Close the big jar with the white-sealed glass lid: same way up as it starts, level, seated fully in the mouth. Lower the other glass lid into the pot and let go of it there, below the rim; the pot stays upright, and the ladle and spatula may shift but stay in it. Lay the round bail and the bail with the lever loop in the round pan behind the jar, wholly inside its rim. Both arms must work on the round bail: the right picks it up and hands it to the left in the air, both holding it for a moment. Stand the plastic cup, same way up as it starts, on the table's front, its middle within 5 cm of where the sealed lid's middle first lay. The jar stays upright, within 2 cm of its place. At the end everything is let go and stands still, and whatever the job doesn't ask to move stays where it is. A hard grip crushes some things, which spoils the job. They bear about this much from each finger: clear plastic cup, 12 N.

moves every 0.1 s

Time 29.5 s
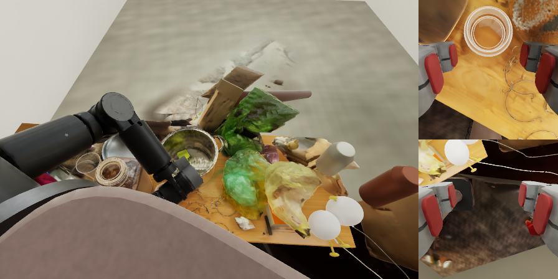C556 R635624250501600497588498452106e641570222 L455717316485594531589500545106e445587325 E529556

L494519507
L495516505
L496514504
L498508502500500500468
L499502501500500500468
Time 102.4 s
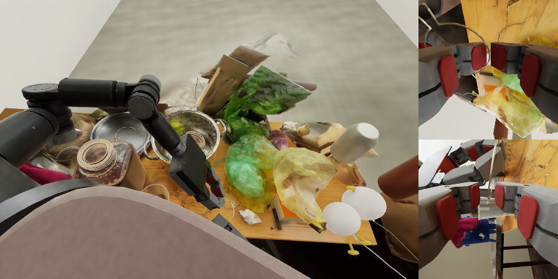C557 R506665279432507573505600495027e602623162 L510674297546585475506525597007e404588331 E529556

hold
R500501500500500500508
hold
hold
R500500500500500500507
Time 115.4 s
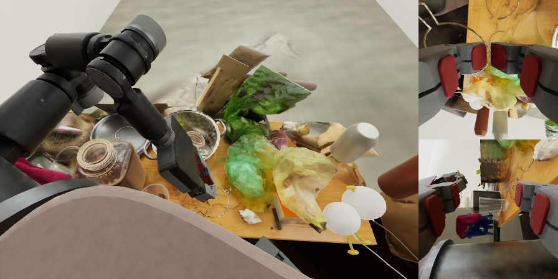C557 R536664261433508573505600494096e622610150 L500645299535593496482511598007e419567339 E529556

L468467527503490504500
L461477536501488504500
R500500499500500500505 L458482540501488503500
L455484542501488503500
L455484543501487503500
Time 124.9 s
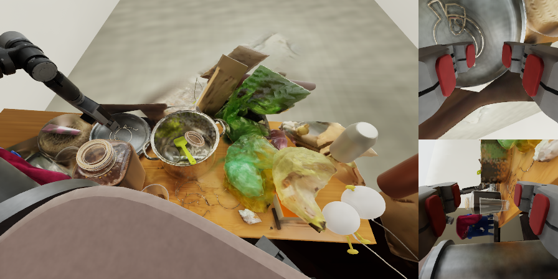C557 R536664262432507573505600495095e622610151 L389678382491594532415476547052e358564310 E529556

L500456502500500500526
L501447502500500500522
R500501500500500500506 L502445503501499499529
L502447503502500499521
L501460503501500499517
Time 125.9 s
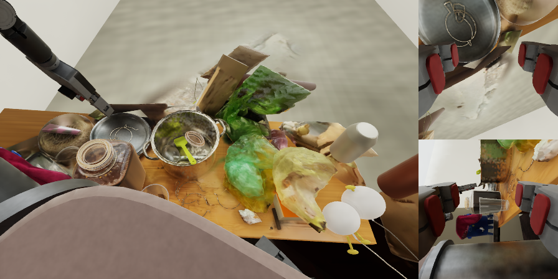C557 R536664261432508573505600494096e622610151 L390647382492594532415477547105e357562309 E529556

hold
hold
hold
hold
R500500500500500500505
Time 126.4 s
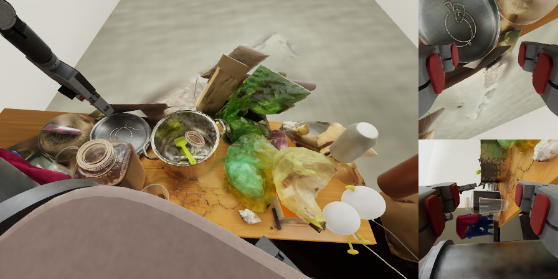C557 R536664261432508573505600494095e622610151 L390647382492594532415476547105e357562309 E529556

hold
hold
hold
hold
hold
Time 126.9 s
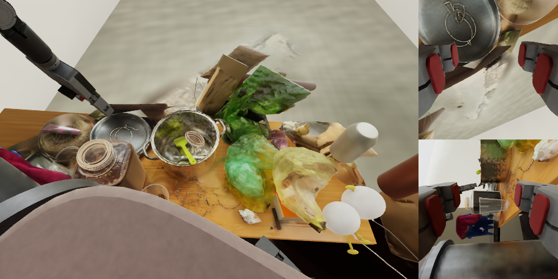C557 R536664261432508573505600494094e622610151 L390647382492594532415476547105e357562309 E529556

hold
R500500500500500500505
hold
hold
hold
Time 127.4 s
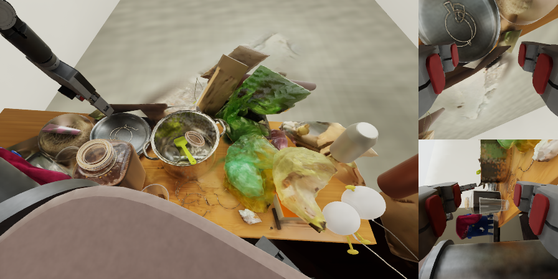C557 R536664261432508573505600494094e622610151 L390647382492594532415476547105e357562309 E529556

hold
hold
hold
R500500500500500500506
hold
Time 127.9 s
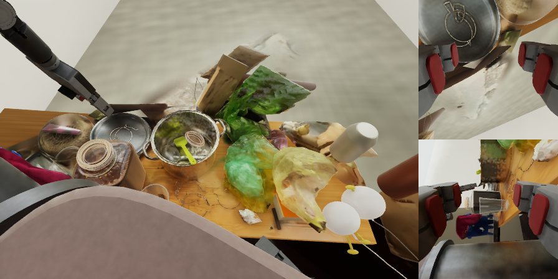C557 R536664261432508573505600494095e622610151 L390647382492594532415476547105e357562309 E529556

hold
hold
hold
R500500500500500500505
hold
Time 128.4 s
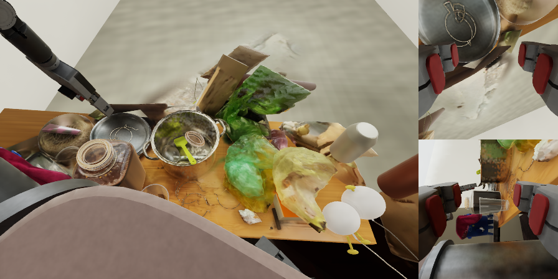C557 R536664261432508573505600494095e622610150 L390647382492594532415476547105e357562309 E529556

hold
hold
hold
hold
hold
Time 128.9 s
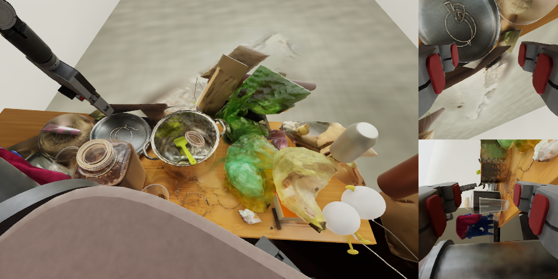C557 R536664261432508573505600494095e622610150 L390647382492594532415476547105e357562309 E529556

R500500500500500500505
hold
hold
hold
hold
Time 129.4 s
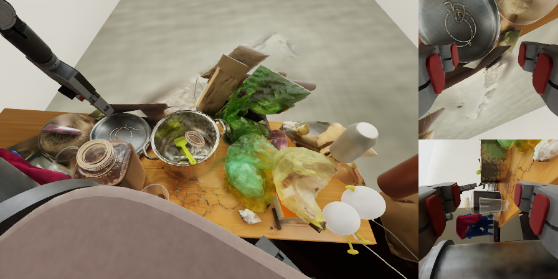C557 R536664262432508573505600495095e622610150 L390647382492594532415476547105e357562309 E529556

hold
hold
R500500500500500500506
hold
hold
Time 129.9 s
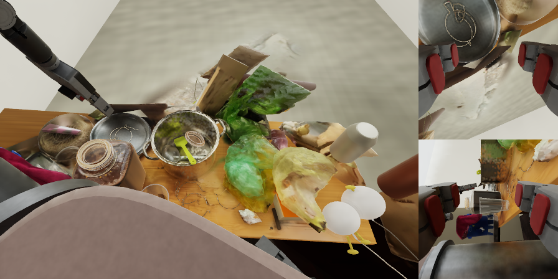C557 R536664262432508573505600495096e622610150 L390647382492594532415476547105e357562309 E529556

hold
hold
R500500500500500500505
hold
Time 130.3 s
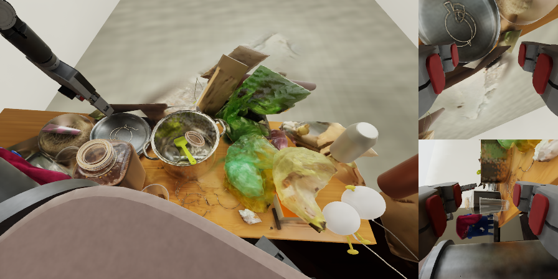C557 R536664262432507573505600495091e622610151 L390647382492594532415476547105e357562309 E529556

done
